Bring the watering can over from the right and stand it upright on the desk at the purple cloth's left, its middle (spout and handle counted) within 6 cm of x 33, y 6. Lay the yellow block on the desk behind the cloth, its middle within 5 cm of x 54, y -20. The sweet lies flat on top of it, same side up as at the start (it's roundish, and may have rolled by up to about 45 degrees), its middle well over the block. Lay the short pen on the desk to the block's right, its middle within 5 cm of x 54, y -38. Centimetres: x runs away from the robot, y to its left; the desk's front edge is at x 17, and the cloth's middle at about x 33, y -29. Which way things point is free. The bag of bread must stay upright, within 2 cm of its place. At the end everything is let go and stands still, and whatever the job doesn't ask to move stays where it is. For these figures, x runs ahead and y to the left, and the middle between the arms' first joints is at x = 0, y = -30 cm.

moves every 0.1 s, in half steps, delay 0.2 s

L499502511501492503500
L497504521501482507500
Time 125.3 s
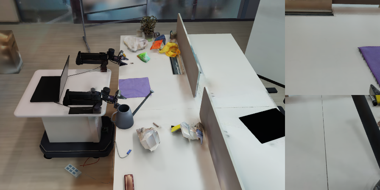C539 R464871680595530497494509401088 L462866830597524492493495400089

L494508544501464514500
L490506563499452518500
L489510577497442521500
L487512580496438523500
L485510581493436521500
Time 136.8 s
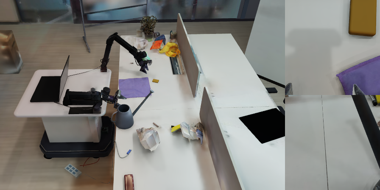C539 R464871680595530497494509401088 L510880810553584486476500403056

L411502606500490500493
L408504607500490500495
L408508604501492503493
L404512602501492503495
L402516601500494504493
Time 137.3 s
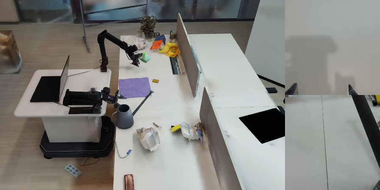C539 R464871680595530497494509401088 L489878837556583492487500401046

L402516599498494503495
L415514583498496503500
L424514567498498503500
L445512545
L458510529496502503500
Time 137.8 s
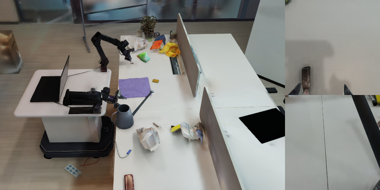C539 R464871680595530497494509401088 L468880862556583499497500400038

L477508508
L490508497
L496508491
L498508492
L498506492
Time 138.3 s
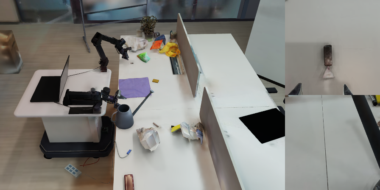C539 R464871680595530497494509401088 L462880868556583499497501400038

L498508492
L497506494
L497504496
hold
hold
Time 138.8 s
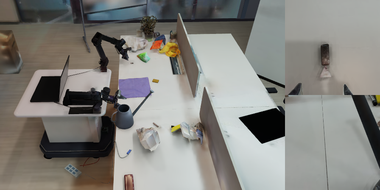C539 R464871680595530497494509401088 L461881867555583498497499400038

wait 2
L513518501500496500500
L527536501500492500500
L540548506503490499500
L545552514505490498500
L538542514504492497500
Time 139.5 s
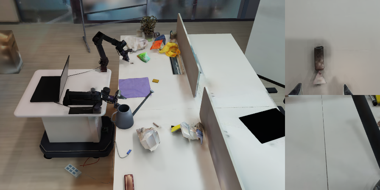C539 R464871680595530497494509401088 L464886865554584496497497400038

L530530512504494497500
L519514511504496497491
L510508508505496498491
L500506504504496500471
L498506503502496501475
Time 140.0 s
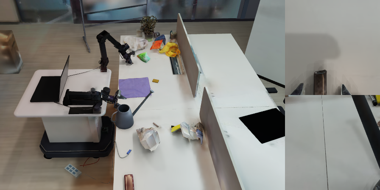C539 R464871680595530497494509401088 L471894867556583499500498400033

L496506500501498503487
L496506500501498503495
L495506502501498503495
L495506502500498504495
L495506502
L495506502
L496506500
L496506500
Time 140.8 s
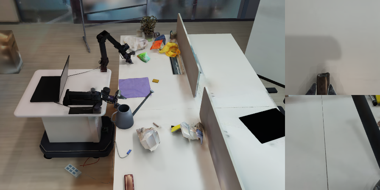C539 R464871680595530497494509401088 L471894867557582500501499400011

L495506502
L495506502
L495504502
L495506502
L502494492
L511482481501502503490
L534474451500506500490
L559466432499508497490
L584460412501510494490
L593462399501510494490
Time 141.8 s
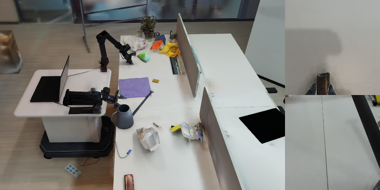C539 R464871680595530497494509401088 L474893860553585498498499400011

L599470388498510495490
L601474389498510495490
L602476387498510495490
L603478386498510495490
L601480385498510495490
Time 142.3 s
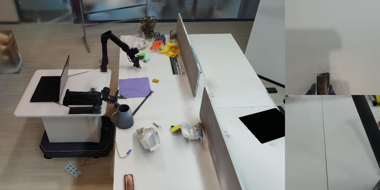C539 R464871680595530497494509401088 L495888834552585492486500401011

L601482385498512495490
L597484387498512495490
L594488390497512496490
L584492403499510497490
L574494413499508497490
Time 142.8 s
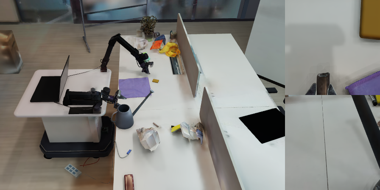C539 R464871680595530497494509401088 L518887806551585486474500403011

L561496431497506496490
L553496442497506496490
L539500460497504496490
L529502473498502495490
L518500485
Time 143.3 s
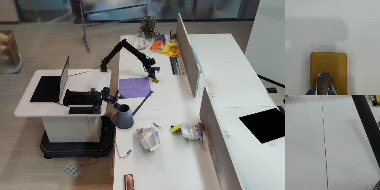C539 R464871680595530497494509401088 L532890788549585483468500405011

L516496493497500494490
L515490494497500494490
L512488495497500494490
L512486495497502494490
L512486495497502494490
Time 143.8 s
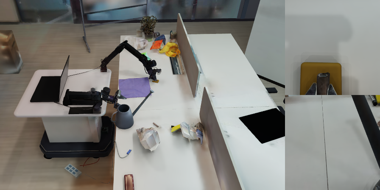C539 R464871680595530497494509401088 L533892786549585483467500405011

L512486495497500494490
L510486494497500494490
L509488496
L505490498
L504492497
L502494497
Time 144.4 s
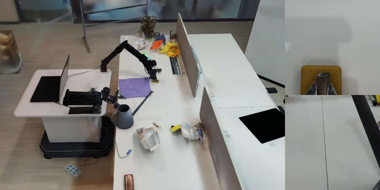C539 R464871680595530497494509401088 L534892786551584483467500405011

L501494498
L502494501
L502496501
L501496498
L501496498
hold
R499490497495498504493 L502498501500500500521
R497480496493498508493 L500498500500500500521
R498458495488494514489 L500500500500500500516
R499446493482492520492
R501438489478488527489 L486486508
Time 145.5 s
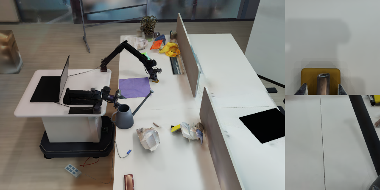C539 R464868679594534496494506400081 L535891786552584482467500406030

R503438486477486533492 L474472513500498500500
R505442480477482537489 L449456538498488499500
R505446475479480538492 L428450563499480497500
R501456466484478537489 L415454590498470495500
R495462460488478537492 L412460600500462491500
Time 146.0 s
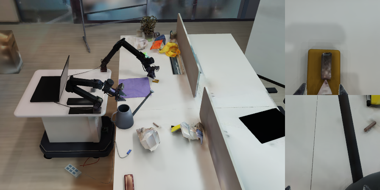C539 R465852674584554495502489401064 L527884789552583483470499405030

R484474459494478531491 L408472607500458491500
R475482459497478526495 L410478608500458491500
R464492462501480519500 L410482612500458491500
R460496464502482513500 L408484611501456489500
R454502472503484506500 L406488610503456490500
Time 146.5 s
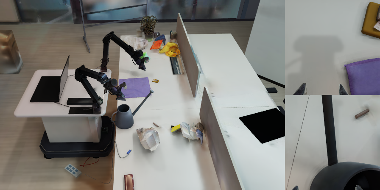C539 R463844661568573500516484403051 L505875813560580499498500400030

R451504473503486502500 L405490609503458490500
R451508477504488497500 L403492613504458493500
R452510480502490497500 L399496611505458496500
R453512481502490497500 L397498610504458497500
R455514477501490494500 L395500611504458497500
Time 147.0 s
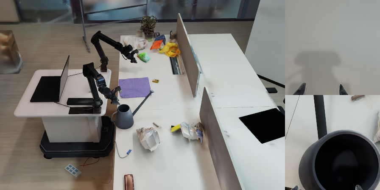C539 R452846651565576504522486404051 L482869839565574520531499405030

R458514472503490495500 L394500608505460498500
R460514469502488497500 L396500605505464498500
R460514457504484497500 L395502602504464500500
R462512449505482498500 L396502600504466500500
R467512452508480498500 L403502592503468502500
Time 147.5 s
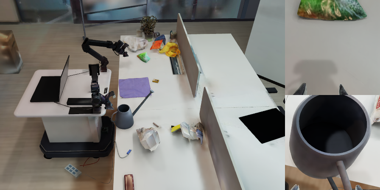C539 R440850641564576507527487405051 L458866866558568545562498422030

R473512458507482499500 L410502587503472502500
R481510473509486500500 L434504564502482501500
R486506483507488499500 L453504547503488499500
R494500499507494499500 L480504523
R499496506505498498500 L495504509
